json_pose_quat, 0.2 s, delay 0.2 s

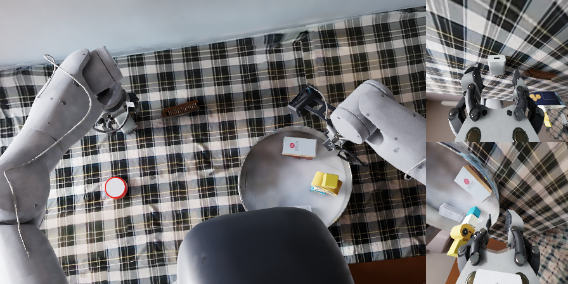R 365 -267 102, -1 -1 -100, 64 -77 0, 31. L 476 213 37, -15 -7 -99, 44 -90 0, 64. Camera 175 31 1277, 18 -2 -98, -11 -99 0
{"right": {"position": [0.365, -0.267, 0.102], "rotation": [0.002, 0.940, 0.341, -0.004], "gripper": 0.031}, "left": {"position": [0.476, 0.213, 0.037], "rotation": [0.019, 0.970, 0.227, -0.081], "gripper": 0.064}}

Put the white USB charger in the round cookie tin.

{"right": {"rotation": [0.003, 0.940, 0.341, -0.003], "gripper": 0.030}, "left": {"position": [0.475, 0.214, 0.018], "rotation": [0.017, 0.970, 0.228, -0.082], "gripper": 0.063}}
